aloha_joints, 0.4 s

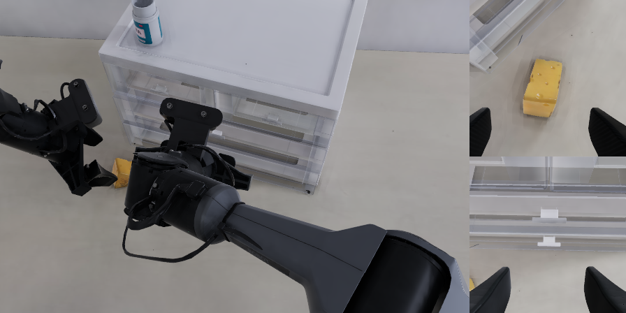R joints 52 128 -103 -43 62 91, 369 57 114, 62 -14 -77, -24 -97 -1, 55. L joints 1 107 -63 -39 45 95, 383 226 85, 24 -43 -87, -89 -46 -2, 74. Camera 8 -7 706, 53 3 -85, 5 -100 0
[0.013, 1.870, -1.106, -0.688, 0.779, 1.651, 0.75, 0.899, 2.233, -1.803, -0.746, 1.084, 1.592, 0.56]

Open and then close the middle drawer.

[0.009, 1.874, -1.103, -0.700, 0.783, 1.662, 0.73, 0.895, 2.239, -1.804, -0.742, 1.085, 1.592, 0.56]
